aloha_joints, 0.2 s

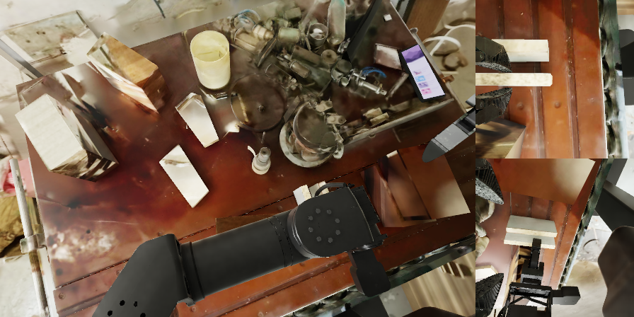R joints -107 -63 103 -103 -24 -64 66, 301 -117 281, -30 57 -76, -8 78 62, 94. L joints -86 43 -100 -135 -10 0 -83, 238 59 79, -9 0 -100, 6 100 0, 25. Camera 311 242 765, 23 -9 -97, -36 -93 0
[-1.508, 0.752, -1.746, -2.354, -0.181, -0.005, -1.457, 0.26, -1.876, -1.093, 1.795, -1.795, -0.417, -1.118, 1.146, 0.99]

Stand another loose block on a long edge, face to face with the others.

[-1.509, 0.751, -1.743, -2.348, -0.172, -0.014, -1.457, 0.29, -1.876, -1.093, 1.795, -1.795, -0.417, -1.118, 1.146, 1.00]
